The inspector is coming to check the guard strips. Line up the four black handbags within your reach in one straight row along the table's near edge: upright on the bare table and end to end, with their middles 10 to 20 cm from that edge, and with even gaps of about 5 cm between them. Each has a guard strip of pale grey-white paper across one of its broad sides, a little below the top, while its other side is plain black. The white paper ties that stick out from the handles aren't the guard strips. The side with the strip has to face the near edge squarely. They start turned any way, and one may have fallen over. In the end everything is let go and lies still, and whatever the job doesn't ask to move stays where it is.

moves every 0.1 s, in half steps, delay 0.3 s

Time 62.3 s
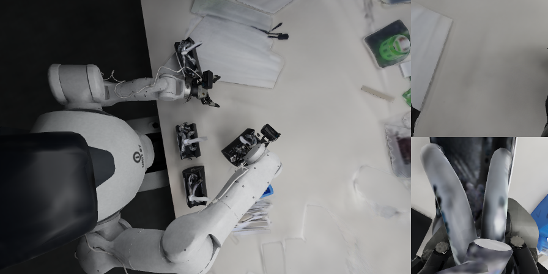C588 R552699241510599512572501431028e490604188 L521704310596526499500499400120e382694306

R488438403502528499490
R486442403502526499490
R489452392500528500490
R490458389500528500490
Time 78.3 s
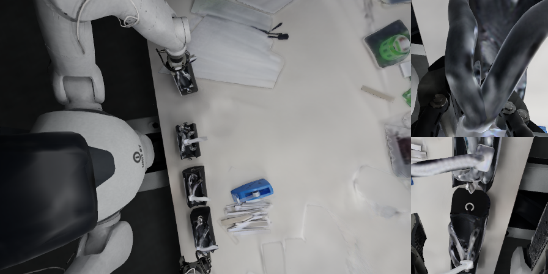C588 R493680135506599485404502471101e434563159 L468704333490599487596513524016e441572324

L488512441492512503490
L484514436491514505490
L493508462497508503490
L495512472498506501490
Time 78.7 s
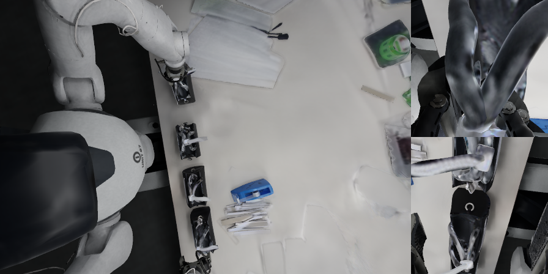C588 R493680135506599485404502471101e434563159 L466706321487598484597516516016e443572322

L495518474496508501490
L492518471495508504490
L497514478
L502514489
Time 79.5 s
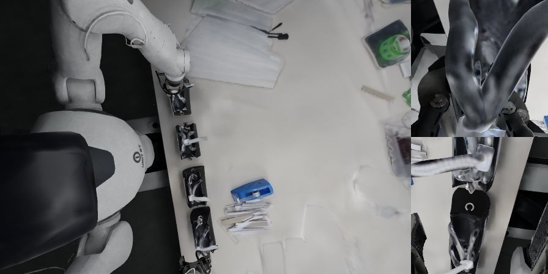C588 R493680135506599485404502471101e434563159 L463711310482597481598520506016e448575320

L503514497
L503510497
L503506497
L503504497
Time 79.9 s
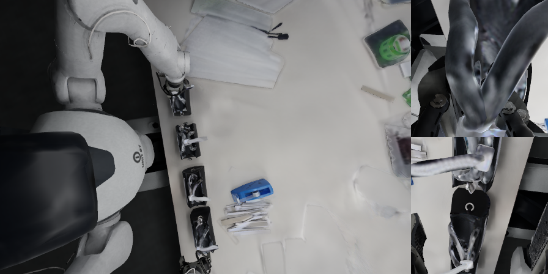C588 R493680135506599485404502471101e434563159 L462714310482597481598520506016e450577322

L503504497
L503504497
L503504497
L504504499
L504504499
L503502497
L503502497
L503502497499502498540
L503502497499502498540
L501502497498500501540
L501502497498500501540
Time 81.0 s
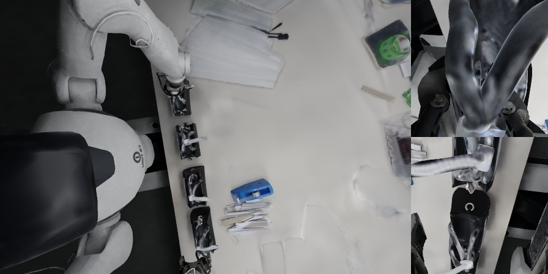C588 R493680135506599485404502471101e434563159 L463715310482597481598520506019e450578323

L502500499499500498540
L502500499499500498531
L500500500500500500515
L498500501500500500505
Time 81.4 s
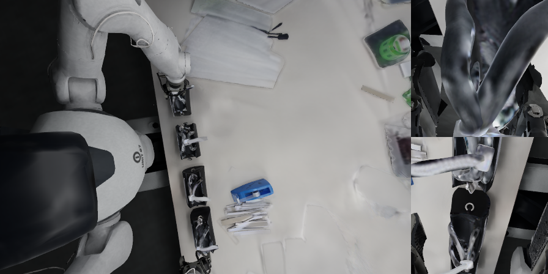C588 R493680135506599485404502471101e434563159 L463715310482597481598519506077e450579323

hold
hold
hold
L501492502
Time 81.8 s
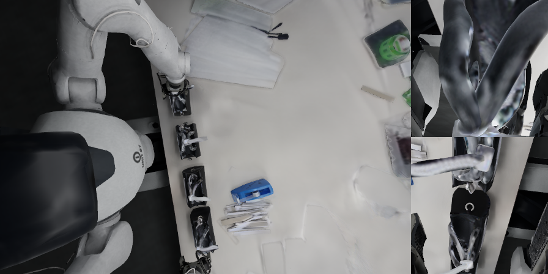C588 R493680135506599485404502471101e434563159 L463715309483597481598519506099e450578323

L503484503
L507464508
L510448511
L516426516
L519412519
L524406521
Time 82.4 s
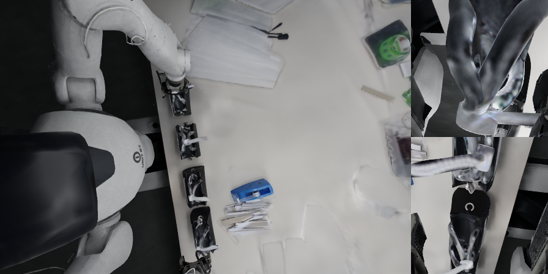C588 R493680135506599485404502471101e434563159 L463710310482596480598519506099e446575322

L527404523
L524418519
L520434516e466476469
L512456511e488484464
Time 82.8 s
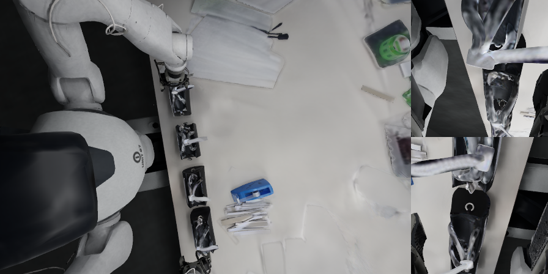C588 R493680135506599485404502471101e434563159 L466693313481596480598520505099e435567319

L508472510
L504488505
L503496503
hold
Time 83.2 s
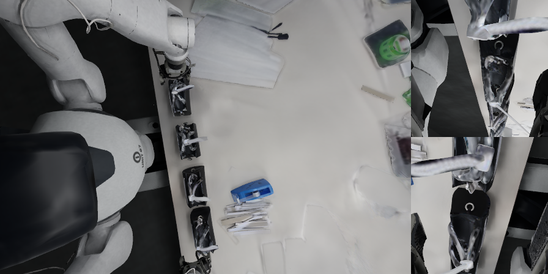C588 R493680135506599485404502471101e434563159 L469681316482596480598519505099e428563315

hold
hold
hold
hold
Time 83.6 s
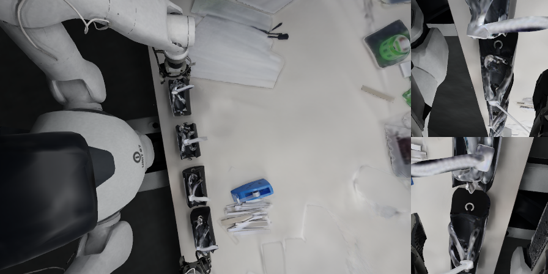C588 R493680135506599485404502471101e434563159 L469680316483597481598519505099e428562314

hold
hold
hold
hold
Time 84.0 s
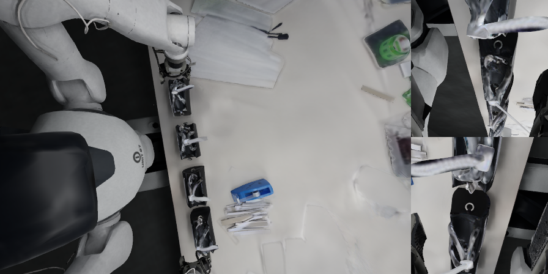C588 R493680135506599485404502471101e434563159 L469680316483597481598519506099e428562314

hold
hold
hold
hold
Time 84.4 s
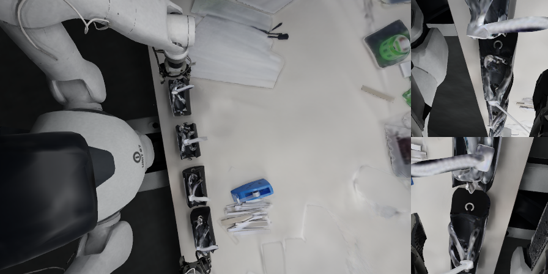C588 R493680135506599485404502471101e434563159 L469680316483597481598519506099e428562314

done
